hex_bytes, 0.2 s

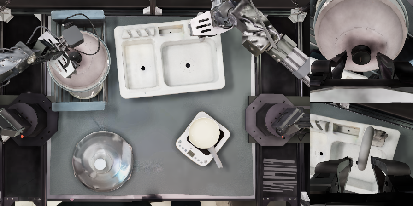R 157 748 242, -19 97 17, 95 14 29, 33. L -271 804 170, 22 96 15, -58 0 81, 55. Camera 959, 1 100 2, 100 -1 0

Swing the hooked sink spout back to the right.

8008008008008008006D1800800800800800800000
